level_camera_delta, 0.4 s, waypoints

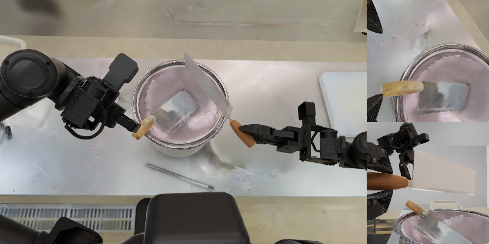R 181 623 191, -98 1 19, 1 100 -1, 29. L -170 637 246, 2 96 29, 83 15 -54, 95. Camera 1055, 3 94 33, 100 -3 0

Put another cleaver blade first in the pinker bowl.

R500527516494492487471 L500500500500500498500
